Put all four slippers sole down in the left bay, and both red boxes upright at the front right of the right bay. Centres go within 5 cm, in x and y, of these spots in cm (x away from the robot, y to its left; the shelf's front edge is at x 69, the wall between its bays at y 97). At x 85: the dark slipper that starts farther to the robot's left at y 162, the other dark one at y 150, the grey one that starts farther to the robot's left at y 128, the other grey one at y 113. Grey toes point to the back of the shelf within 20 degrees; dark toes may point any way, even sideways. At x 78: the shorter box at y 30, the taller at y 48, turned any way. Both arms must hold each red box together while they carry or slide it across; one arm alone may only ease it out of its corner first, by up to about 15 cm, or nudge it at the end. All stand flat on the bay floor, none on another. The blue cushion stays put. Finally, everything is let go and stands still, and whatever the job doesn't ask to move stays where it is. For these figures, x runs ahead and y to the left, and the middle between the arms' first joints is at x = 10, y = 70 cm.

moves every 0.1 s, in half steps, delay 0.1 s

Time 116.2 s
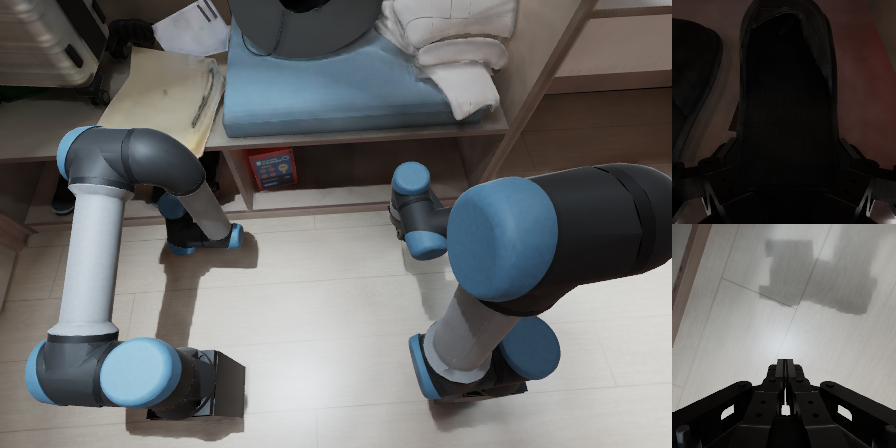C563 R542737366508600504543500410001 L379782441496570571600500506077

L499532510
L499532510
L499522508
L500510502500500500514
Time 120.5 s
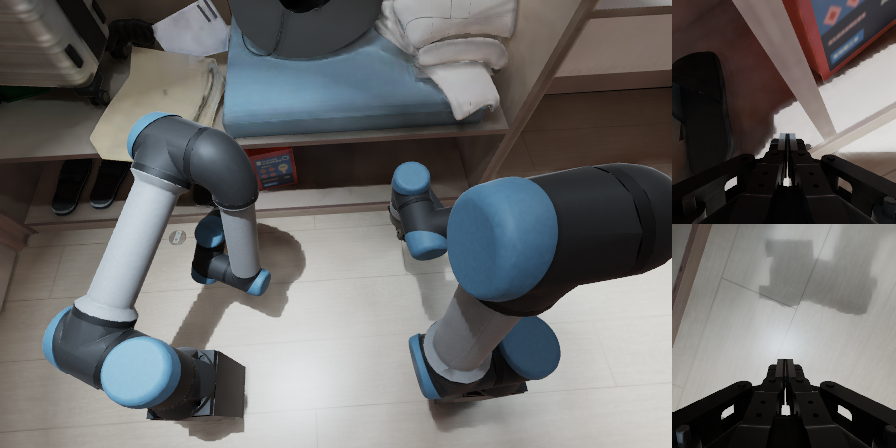C563 R542737366508600504543500410001 L417774410496569572580546461001

L553492437503532532499
L521498470502516516499
L503504490
L498504498
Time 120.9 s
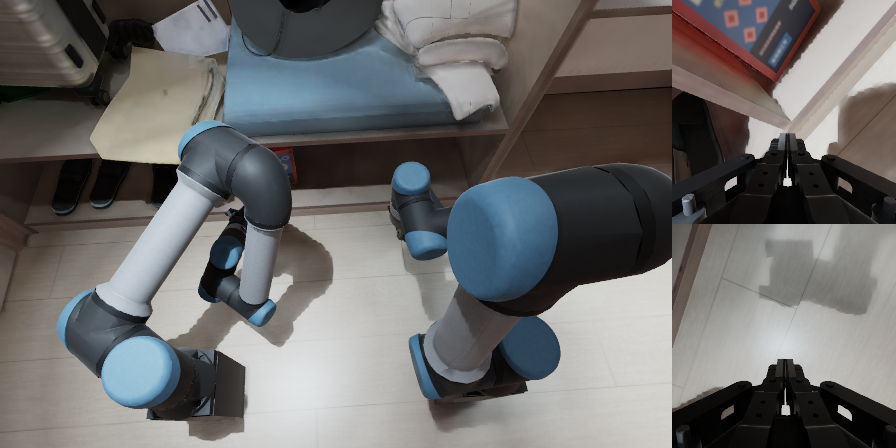C563 R542737366508600504543500410001 L424773403497567574566557451001

L498504498
L498504498
L498504498
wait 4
L505504511502500504499
L519516536506504517499
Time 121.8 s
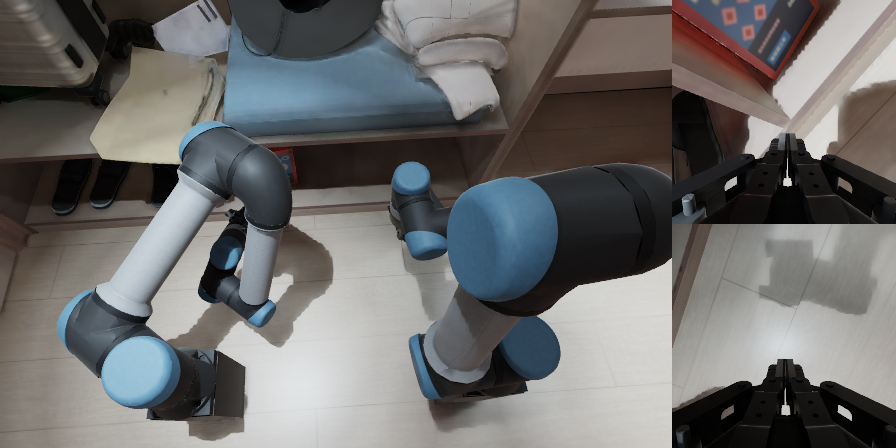C563 R542737366508600504543500410001 L424773403496567574566558451001

L541528570511508535499
L563536597515512550499
L582530609518512560499
L592520604518510562499
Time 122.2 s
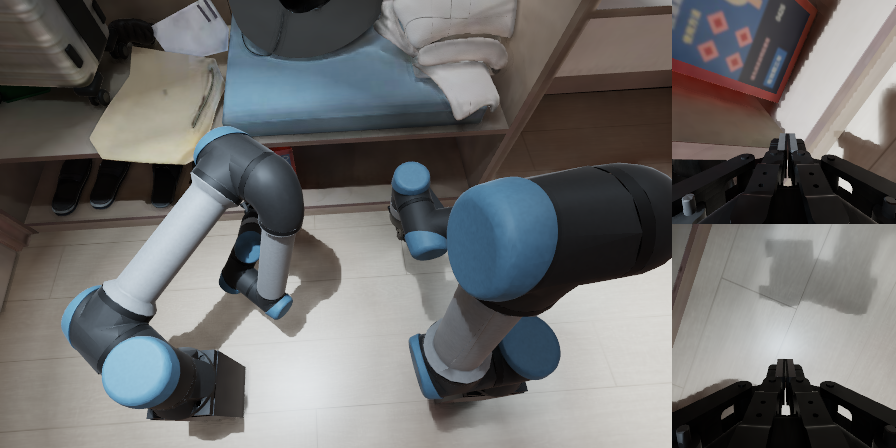C563 R542737366508600504543500410001 L434779418484558580544577454001

L596508588516508558499
L584500567511504547499
L558498540507502531499
L528498517503500514499
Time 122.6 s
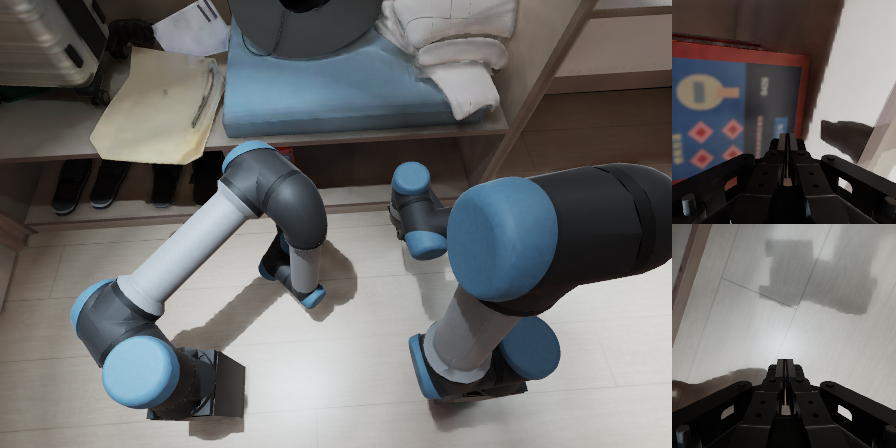C563 R542737366508600504543500410001 L449779432470543585516590460001

L508500503
L502502500
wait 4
L473502485498492504499
L420498458495478512499
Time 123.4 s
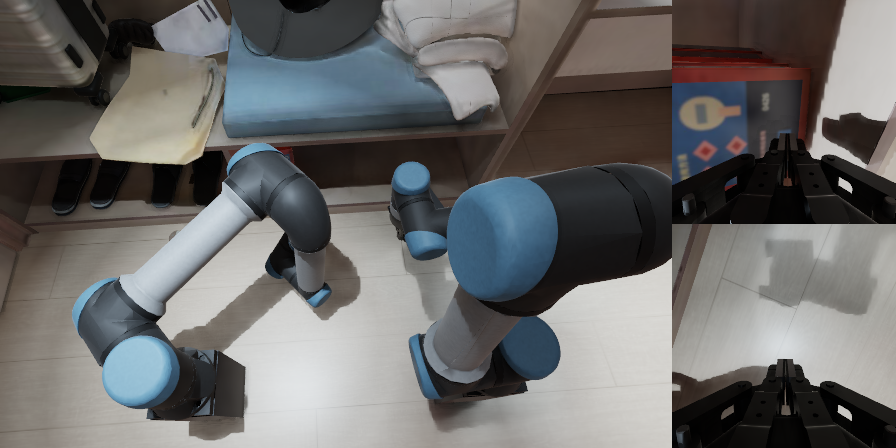C563 R542737366508600504543500410001 L449780432469543585514590460001

L399494446495474514499
L435490465497484508499
L481494490
L500494502
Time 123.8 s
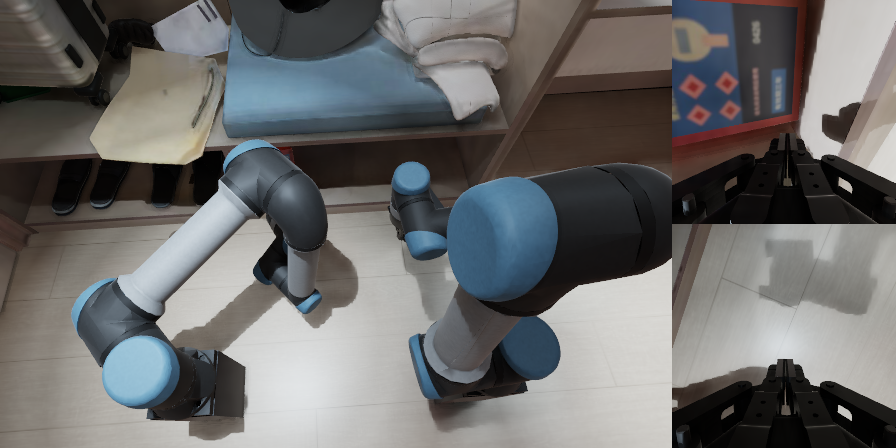C563 R542737366508600504543500410001 L436779425457543579513590459001

L500494502
L500496502
L500496502
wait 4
L494500499502494498499
L486500497505486494499
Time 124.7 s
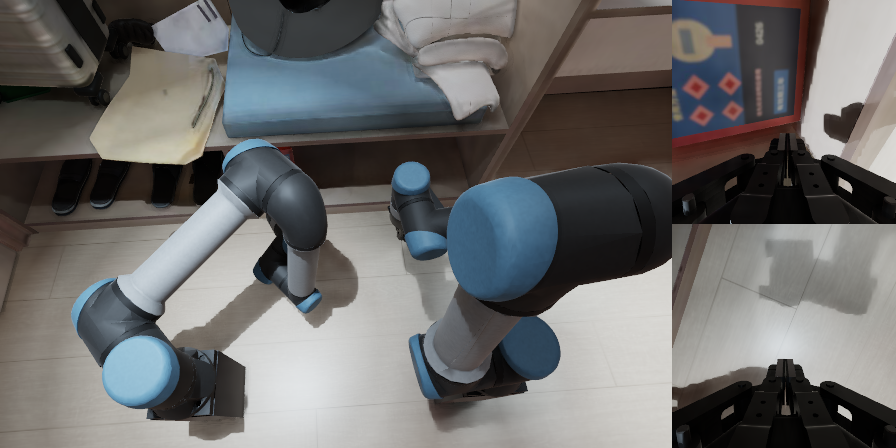C563 R542737366508600504543500410001 L436779425456543579514590459001

L479498494507478489499
L480498494507480491499
L488498497505490494499
L496500498
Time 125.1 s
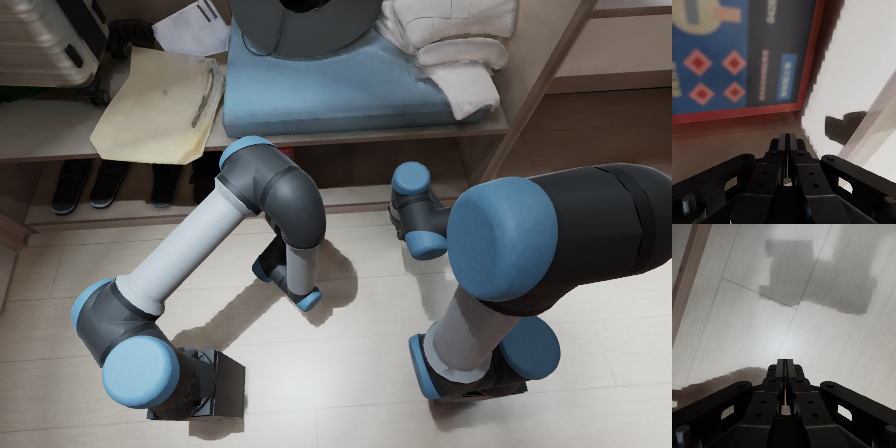C563 R542737366508600504543500410001 L433779424450542576523591465001

hold
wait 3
R498500500
R495502506500494500499
R491504513502488502499
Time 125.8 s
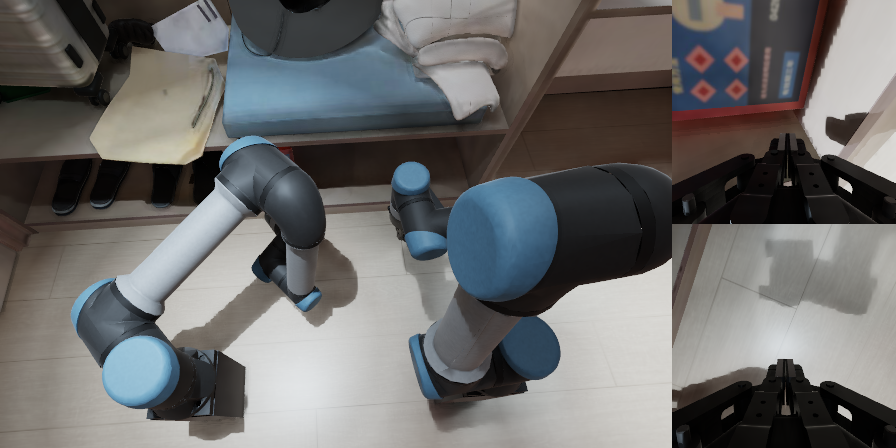C563 R542737366508600504544500410001 L433778424450542576523591465001

R487506525504480504499
R483508532506474505499
R478510540506468505499
R474512544508462505499
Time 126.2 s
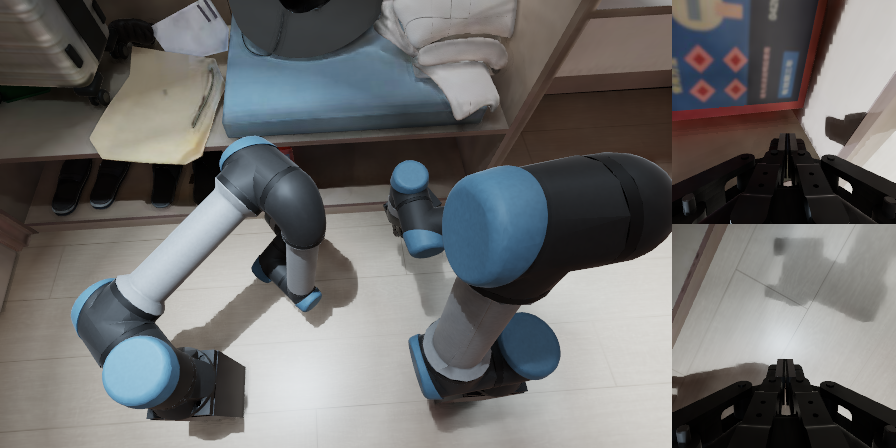C563 R539738371504600507557504418001 L433779424450542576523591465001

R471514549510456505499
R467516553512452505499
R464516557514448505499
R462518559516444506499
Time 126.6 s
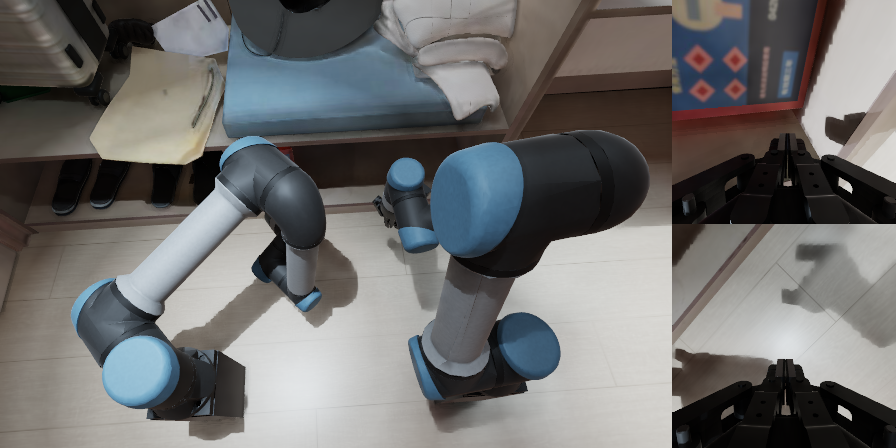C563 R533741380498599514578511439001 L433779424450542576523591465001

R460520558518442504499
R460522560520440502499
R458522558520438500499
R458522558522436498499
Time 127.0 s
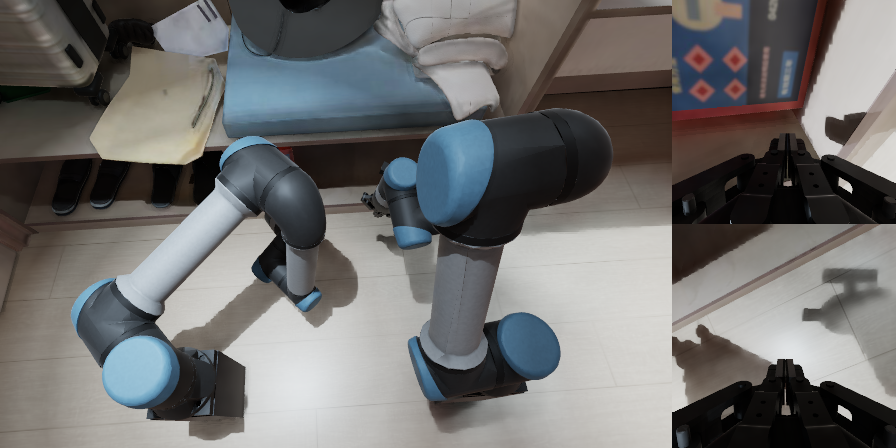C563 R526745391489597523595517474001 L433779424450542576523591465001

R456522556524436498499
R457524552526436497499
R457524548527438495499
R459526544529438493499
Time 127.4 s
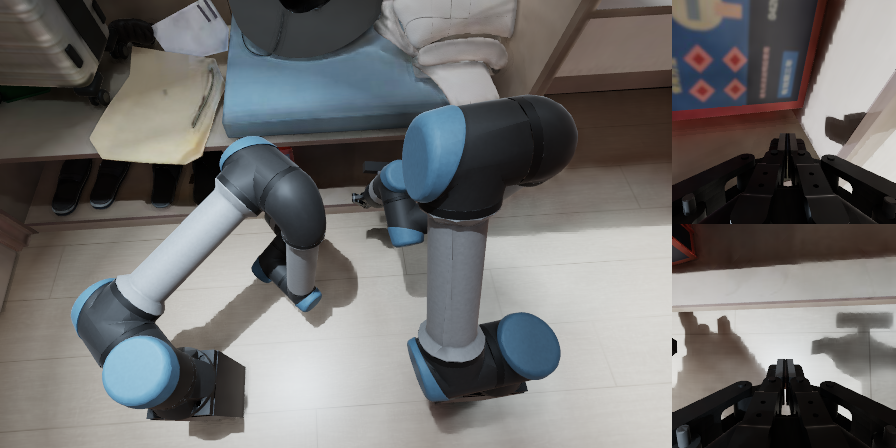C563 R518750400480593532597516516001 L433779424450542576523591465001

R460524542529440493499
R462524536529442493499
R463522532529446491499
R467522529529448491499
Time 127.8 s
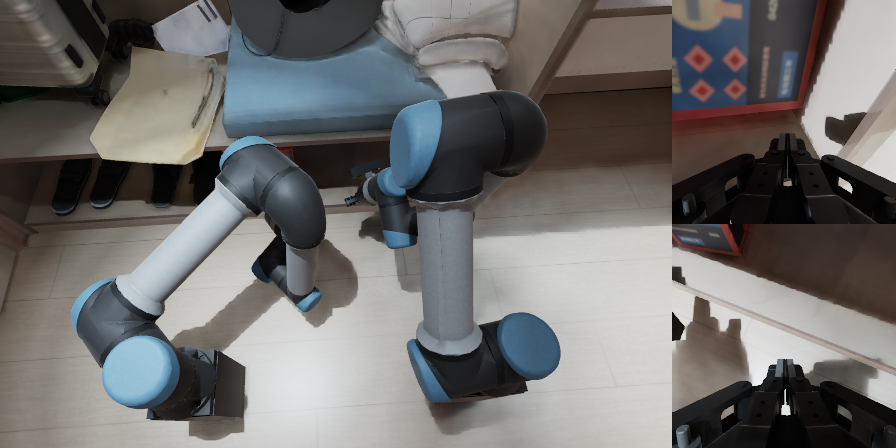C563 R511754407471587539585505553001 L433779424450542576523591465001

R467522525527452491499
R472520521525456490499
R474518518525462490499
R479514514523466492499
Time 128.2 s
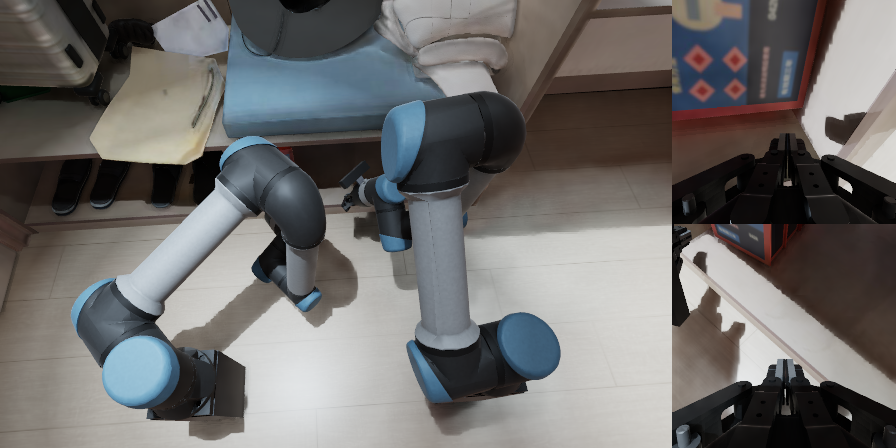C563 R506758411464582544566489574001 L433779424450542576523591465001

R481512510519472494499
R485510509515478495499
R489508507513484495499
R494506503508490497499
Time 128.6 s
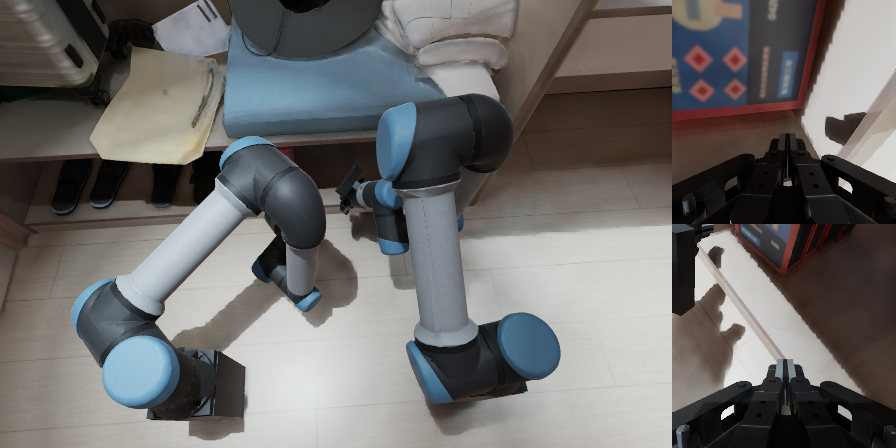C563 R503760412460579546554479582001 L433779424450542576523591465001

hold
hold
hold
hold
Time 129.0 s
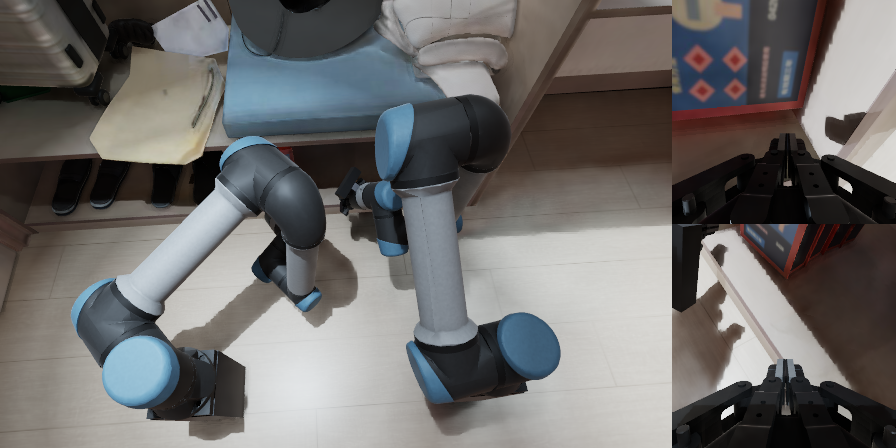C563 R502760413460578547552477582001 L433779424450542576523591465001

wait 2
R497500506502498500499
R490504517504492498499
R478510536510482497499
R467516553519472496499
R455520566525464494499
R446524575531458493499
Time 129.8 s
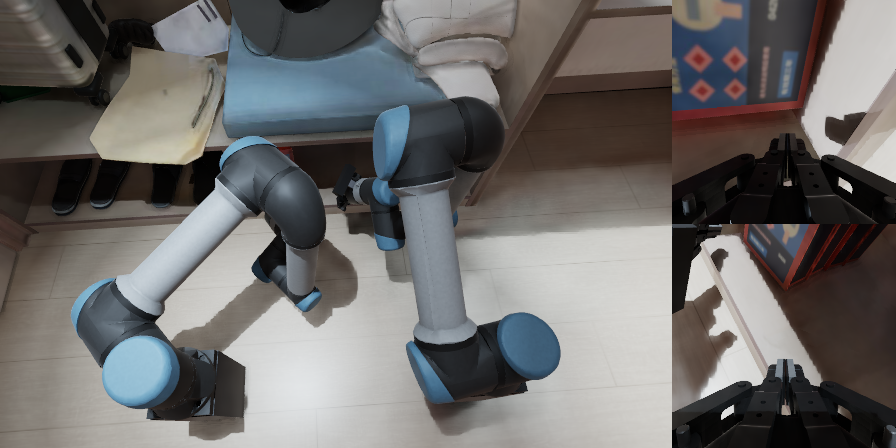C563 R497763421454575548538467586001 L433779424450542576523591465001

R442528581535452491499
R438530582541448492499
R436532582545448490499
R436532578549448489499
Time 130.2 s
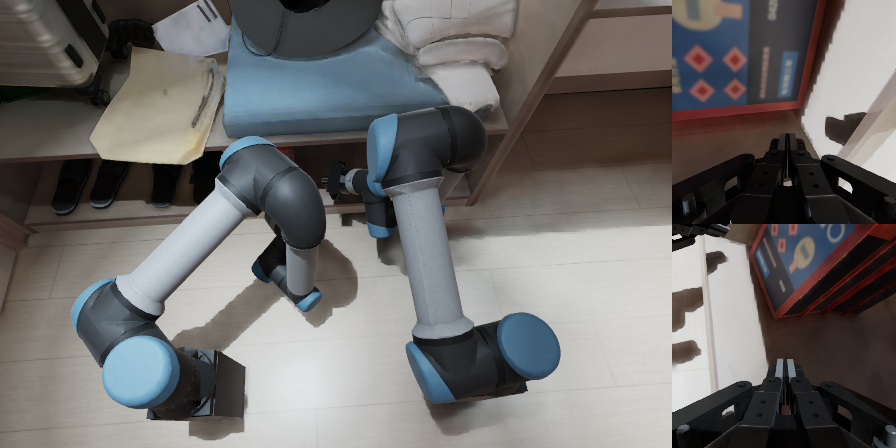C563 R486767436442565549508444583001 L433779424450542576523591465001

R439534572549448489499
R442532563551450489499
R446532555551454489499
R453530546551458489499
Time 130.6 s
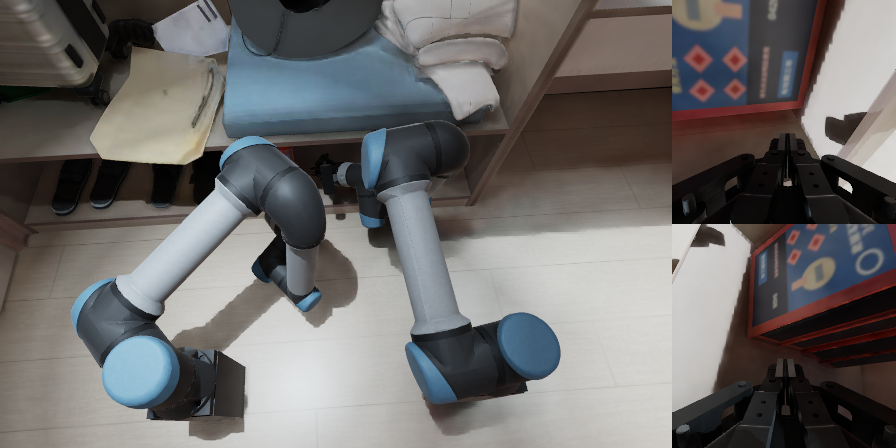C563 R475773449431553549481421558001 L433779424450542576523591465001

R458526536547462489499
R463522526541466492499
R470520519533474493499
R479516514525480494499
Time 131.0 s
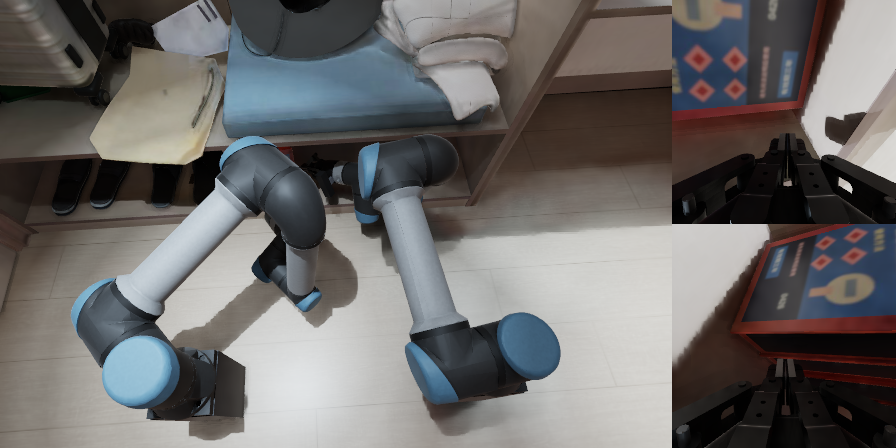C563 R467777454423544546466410529001 L433779424450542576523591465001

R489510509517490496499
R496506504506496499499
hold
hold
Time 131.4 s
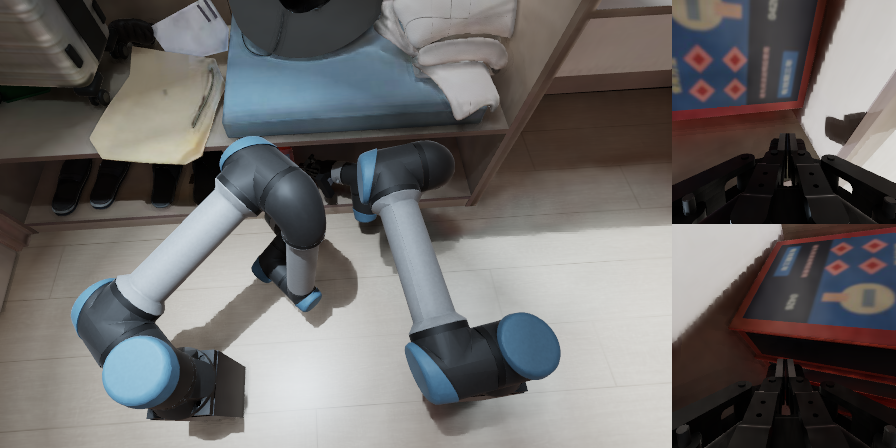C563 R466778456421542545463409521001 L433779424450542576523591465001

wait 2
R512502497500504500499 L508500505500502500499
R524500496500506500499 L515500510500506500499
R535500495500510500499 L523500514500508500499
R534496499500510500499 L523500514500508500499
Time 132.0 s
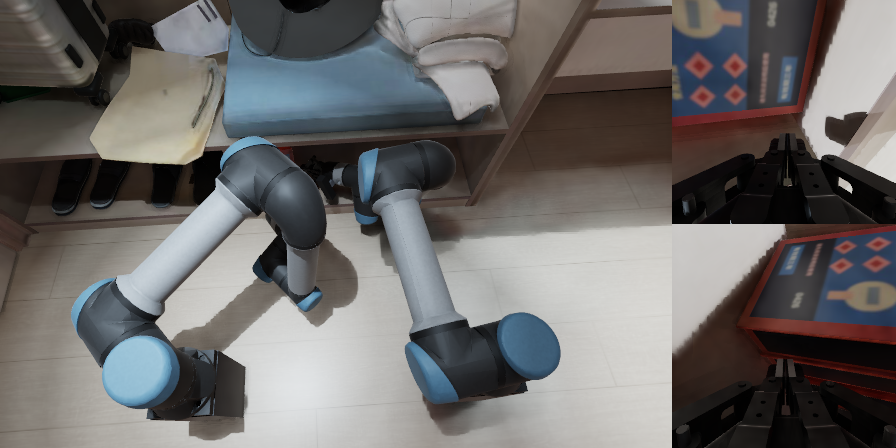C563 R469779455423543547464409522001 L435779425452542577522591464001

R534494499500512500499 L525498515500508498499
R534492501502512500499 L525500513500508498499
R524490502502508500499 L517500510500506498499
R524490502502508500499 L517500510500506500499
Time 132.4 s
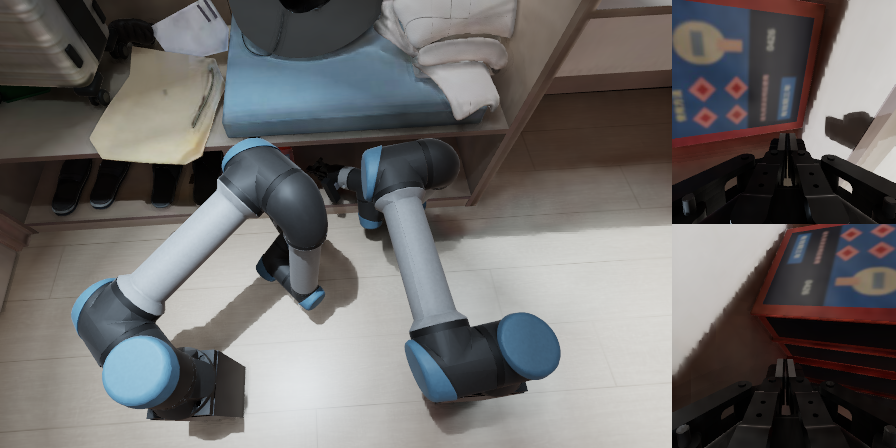C563 R475780454426543552465409525001 L439779427456542579520591463001

R526490501500508500499 L519498512500506500499
R534490499500512500499 L525500515500508500499
R534490501502510500499 L523500514500508498499
R532490501502510500499 L521500512500508498499
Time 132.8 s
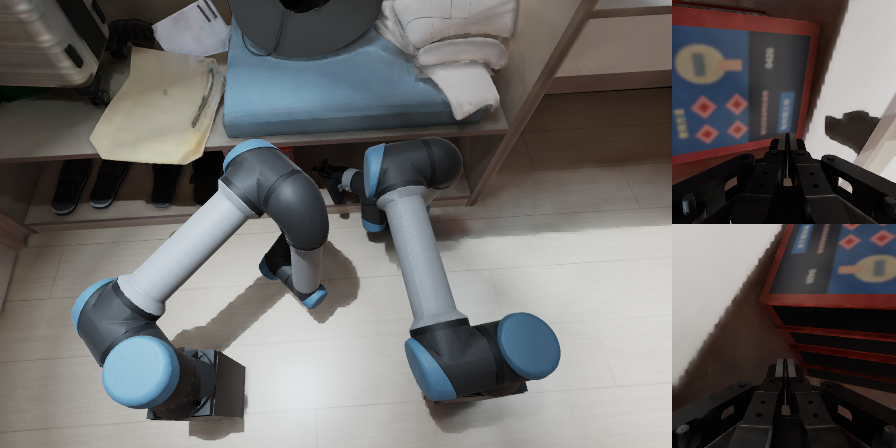C563 R479780453429543556467410527001 L442779429459542581518591462001

R530490503502510500499 L519498512500508498499
R526492503500508500499 L517500510502506500499
R524490502502508500499 L517500510502506500499
R522490502502506500499 L515500510
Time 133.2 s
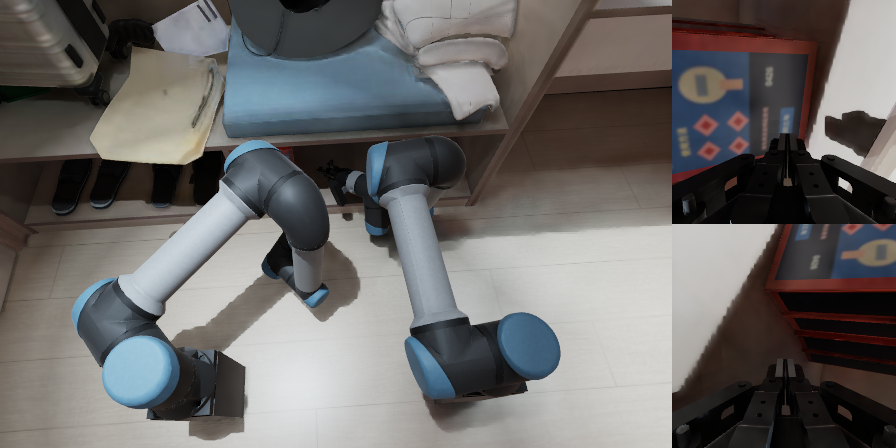C563 R484780453432543560468410528001 L445779430463542583516591461001

R520490502502506500499 L513498509500504498499
R520490504500506500499 L511498509500504498499
R518490504500506502499 L511498507
R516490504 L511498507500504498499
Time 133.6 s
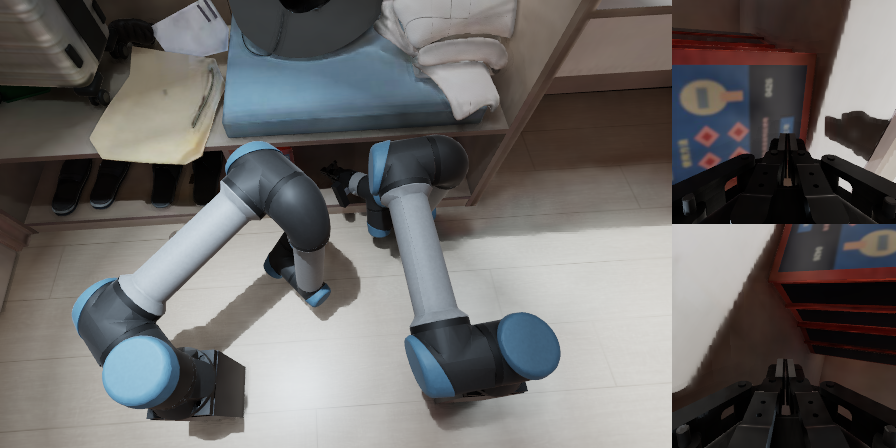C563 R487780452434543562469410530001 L447779432465542584516591461001

R514490503502504500499 L509500507
R514492501 L509498507
R512492503502504500499 L507500507500502500499
R510492503 L506498505
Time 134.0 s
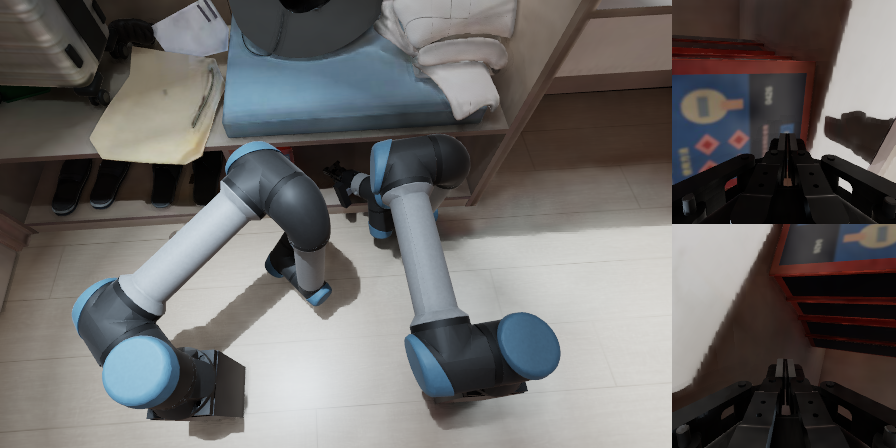C563 R489780452435543563470410530001 L448779432466543584515590460001

R510492503500504500499 L507498507
R510494501 L506498505502502498499
R510494503 L505496507
R508492503502502500499 L506498505
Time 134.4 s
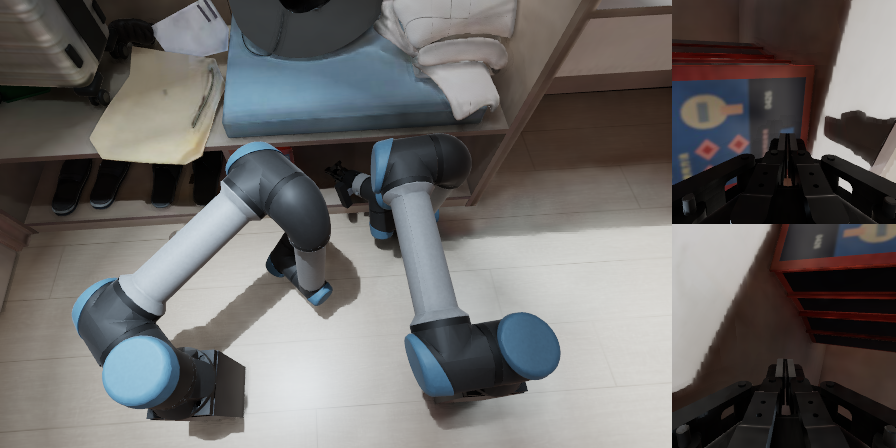C563 R491780452436543564470410531001 L449779433468542585515591460001

R508492503 L506498505
R508494503502504500499 L506498505500502498499
R508494503 L506496505
R508496501 L506496505
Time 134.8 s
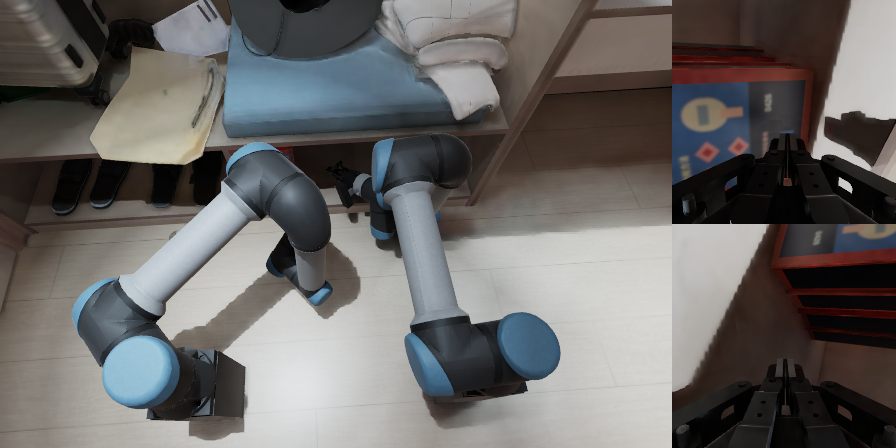C563 R492779452438542566471409530001 L450779433469543585514590460001

R506496499 L506496505
R506494501500502500499 L507496507502502500499
R508496501 L507496507
R508494503500504500499 L507496507
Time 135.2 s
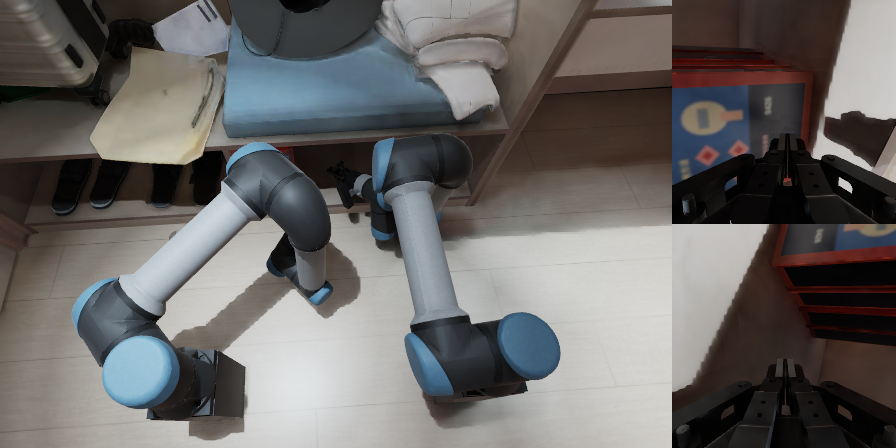C563 R493780452438543566471410531001 L451779434469542585513591460001

R506492503 L506496505
R504494502 L504496502
R502492502 L504496502
R502492504 L502496502
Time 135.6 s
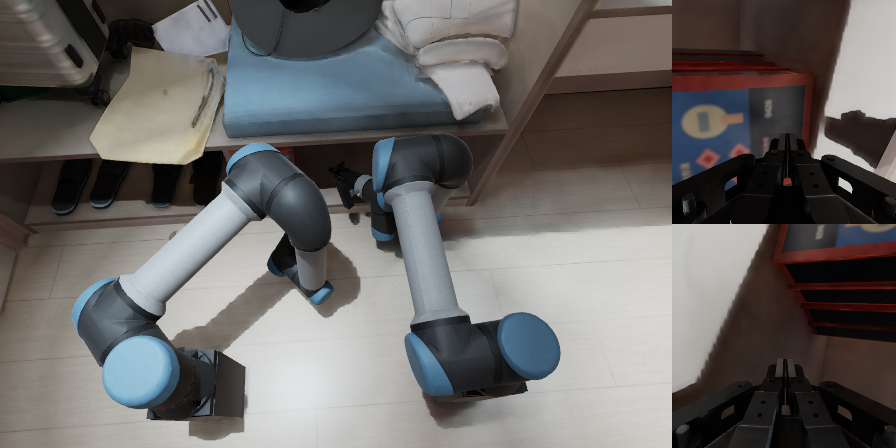C563 R493780452439543566471410532001 L451779434469542585513591460001

R502492504 L502496502
R502494502
R500496502
hold
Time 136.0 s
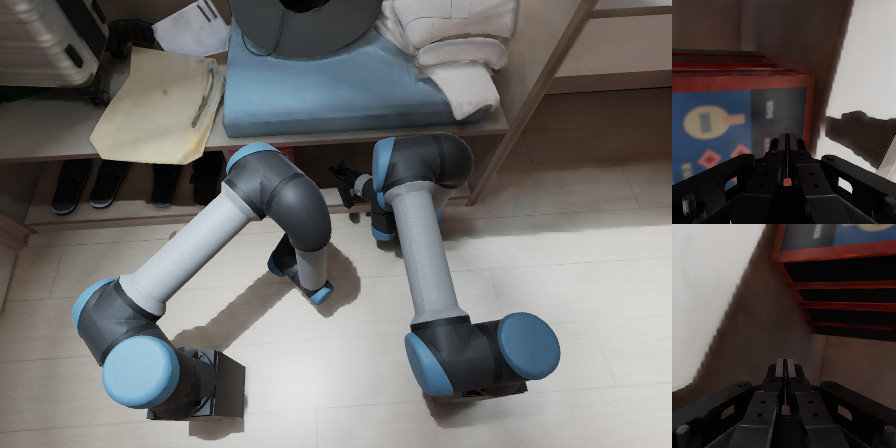C563 R493779452439543567471410531001 L451779434469542585514591460001

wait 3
L503500512
L506500525
L507500533
L505502533
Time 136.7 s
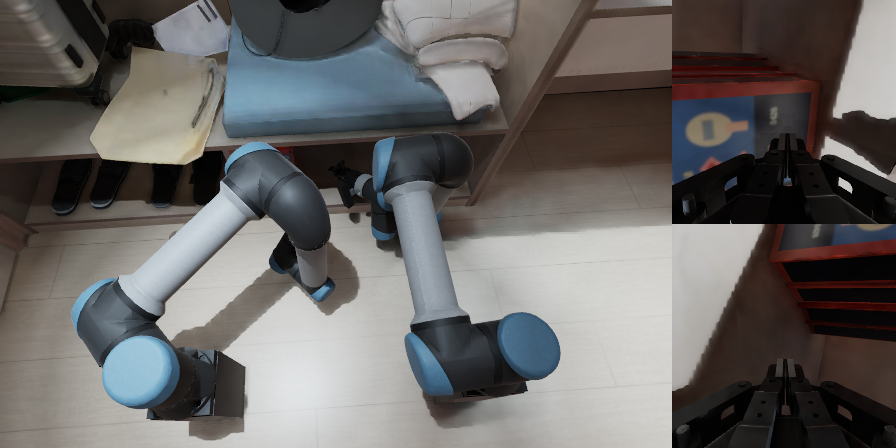C563 R493779452439543567471410531001 L452778437469542586514591461001

L505502531
L507504529
L511506527
L511506529
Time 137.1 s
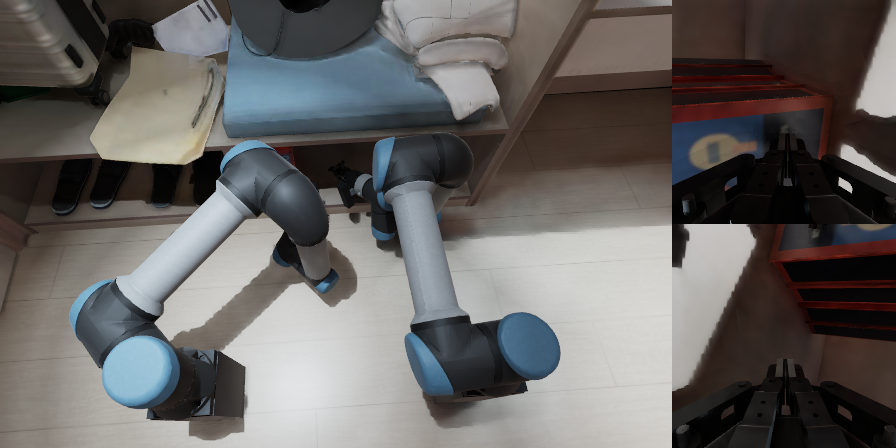C563 R493779452439543567471410531001 L454778443469542586514591461001

L511506529
L508506523
L510508523
L510508523
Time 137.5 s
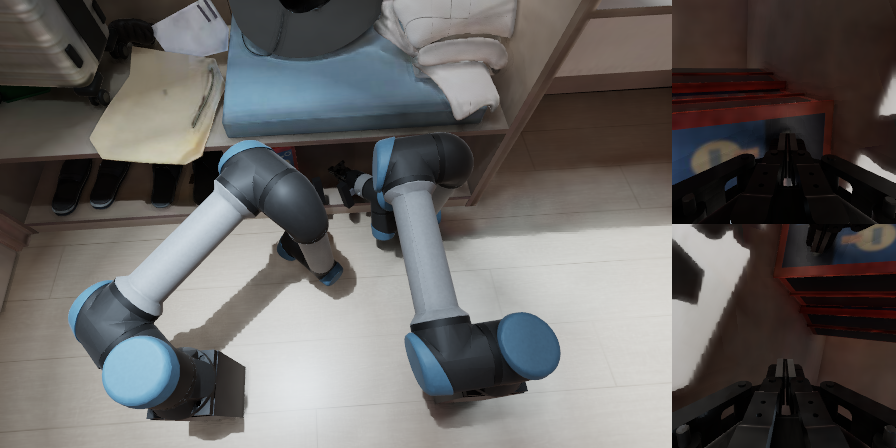C563 R493779452439543567471410531001 L456777448469542586514591461001

L513508527
L511508527
L506508505
L498508484
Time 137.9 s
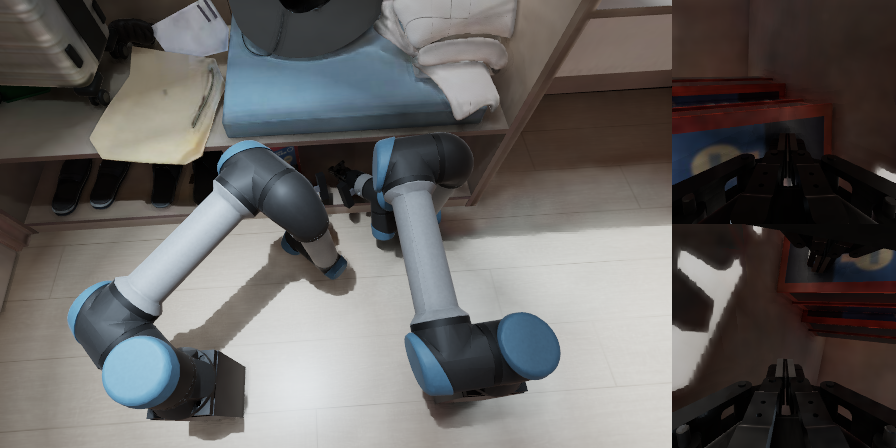C563 R493779452439543567471410531001 L459778452469542586514591461001

L493508465
L495504471
L486502479498502500499
L477500486
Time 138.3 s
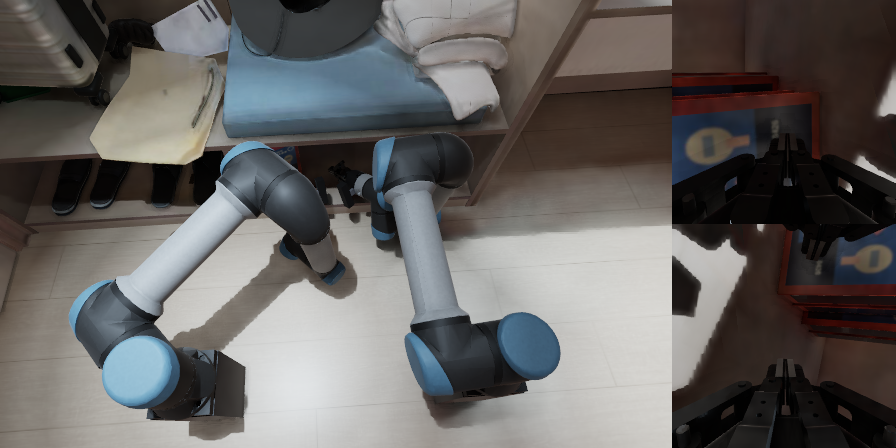C563 R493779452439543567471410531001 L457779447469542585514591460001

L469500487
L469500487500502500499
L469500487
L469502487
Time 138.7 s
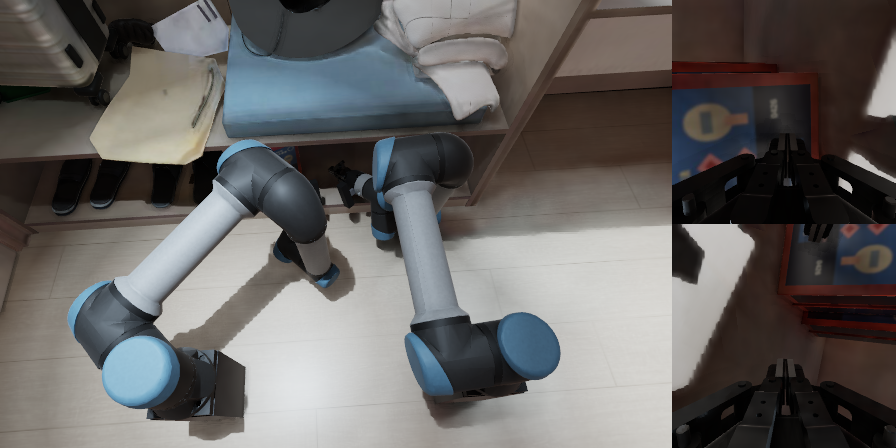C563 R493779452439543567471410531001 L452778445471542586514591460001

L475502489
L473502489500502500499
L471504487
L467504487
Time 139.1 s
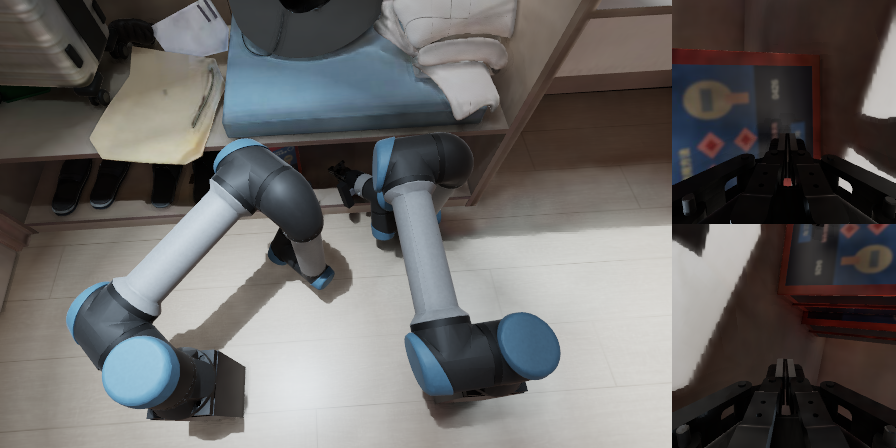C563 R493779452439543567471410531001 L447778443472542586514591460001

L467506485500502502499
L467508485
L469508485
L471508487498502500499
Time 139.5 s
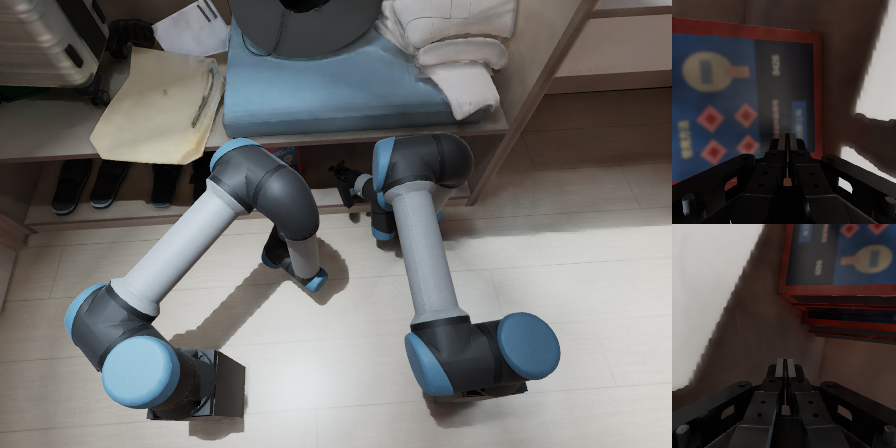C563 R493779452439543567471410531001 L442778441472542587513591461001

L481508490
L481508490
L483508490
L479508490
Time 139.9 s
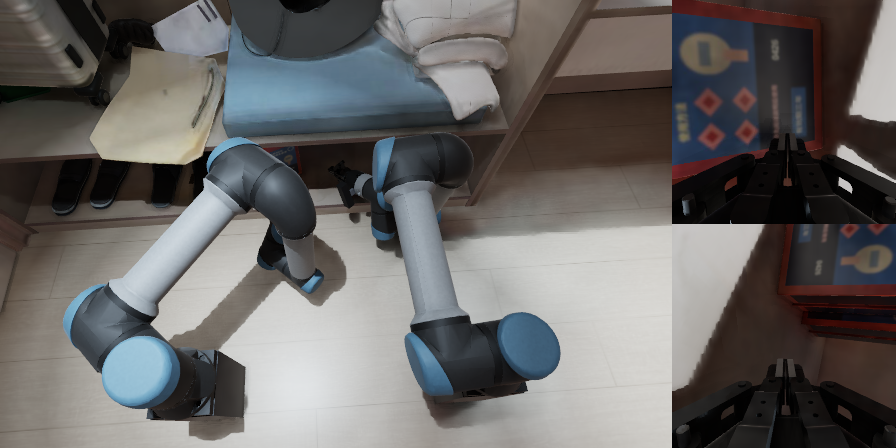C563 R493779452439543567471410531001 L439778440473542587513591460001

L481508490
L481508490498502502499
L483508490
L485508492
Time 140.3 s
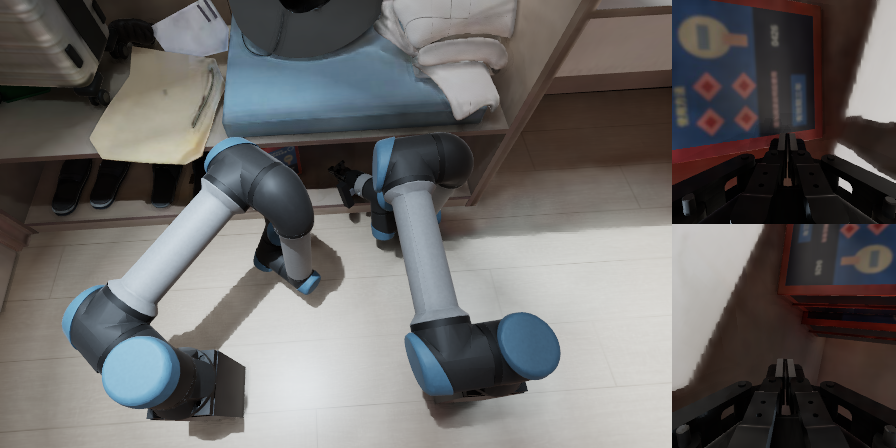C563 R493779452439543567471410531001 L437778439474542587513591460001

L485508492
L485508492
L487508491
L489508493
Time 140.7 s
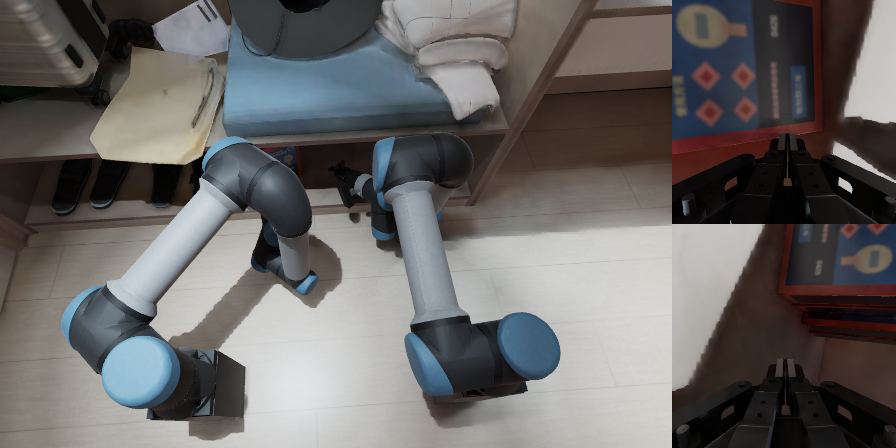C563 R493779452439543567471410531001 L435778438474542587513591460001

L489508493
L489508493
L491508493
L491508493
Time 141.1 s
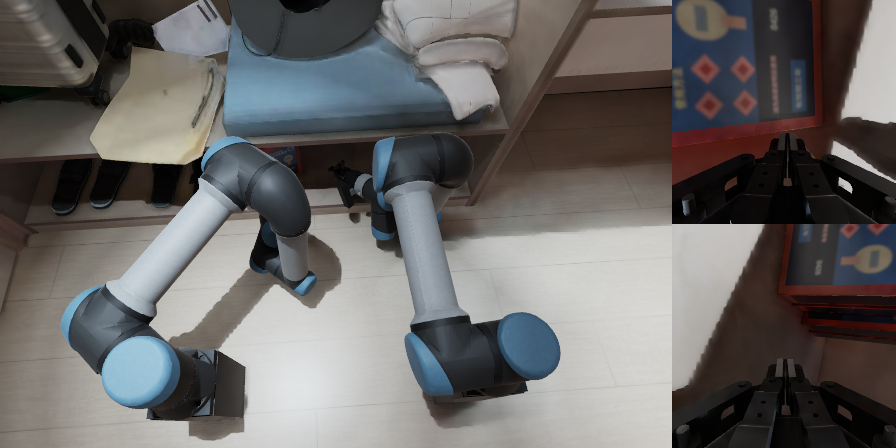C563 R493779452439543567471410531001 L434778437474542587513591460001

L490508495500502502499
L491508493
L490508495
L490508495
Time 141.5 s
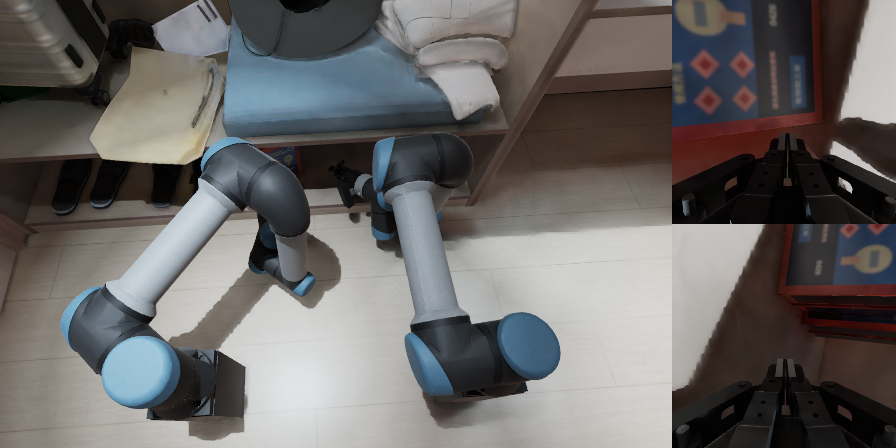C563 R493779452439543567471410531001 L433778437474542587512591460001

L490508495
L493508493
L493508493
L491508493
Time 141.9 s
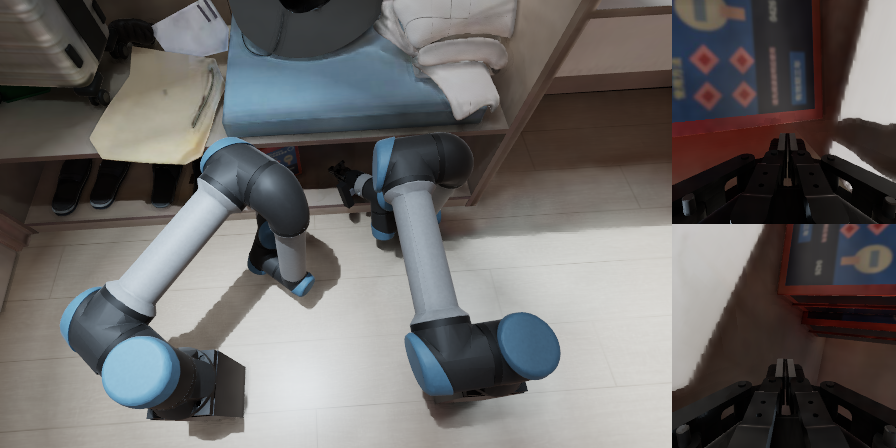C563 R493779452439543567471410531001 L432778437474542587512591460001

L492508495
L494508495
L496508496
L496508496
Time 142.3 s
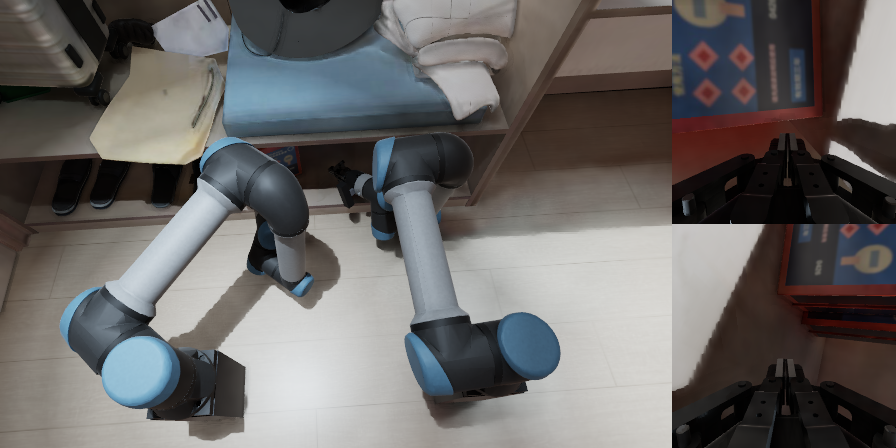C563 R493779452439543567471410531001 L432778436474542587512591460001

L496506496
L496504498
hold
hold
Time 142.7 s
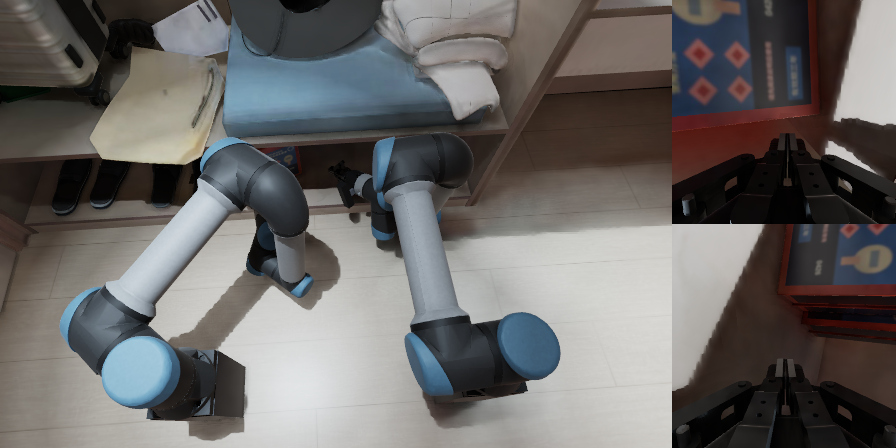C563 R493779452439543567471410531001 L431779436474542587512591460001

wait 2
R461502508500504500499
R381502520500510500499
R347500519500512500499
R399502508500508500499
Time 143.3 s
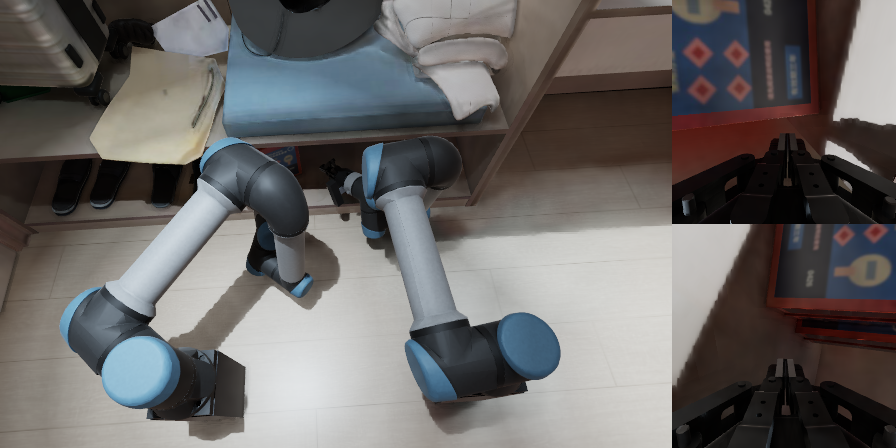C563 R477778455442542570473409532001 L431779436474542587512591460001

R470508497
R502510496
R502510496
R502510496
R502510496
